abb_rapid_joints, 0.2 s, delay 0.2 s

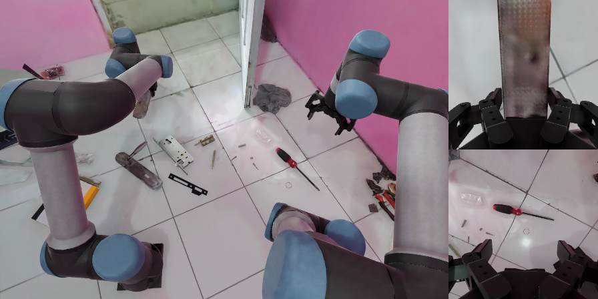R joints -205 -116 116 -90 -89 18, 332 -307 314, -1 2 -100, -68 -74 -1, 85. L joints -188 -54 81 -117 -90 -181, 710 339 96, -1 0 -100, 12 99 0, 60. Camera -122 30 956, 51 -3 -86, -6 -100 0
T_ROB_R: MoveAbsJ [-205.1,-116.1,116.5,-89.6,-89.0,17.6], vmax, fine, tool0;
T_ROB_R: g_MoveTo 85.0;
T_ROB_L: MoveAbsJ [-188.2,-53.7,81.1,-116.8,-89.9,-181.1], vmax, fine, tool0;
T_ROB_L: g_MoveTo 59.9;

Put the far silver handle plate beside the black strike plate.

T_ROB_L: MoveAbsJ [-205.0,-65.6,95.0,-119.4,-89.8,-194.0], vmax, fine, tool0;
T_ROB_L: g_MoveTo 19.6;
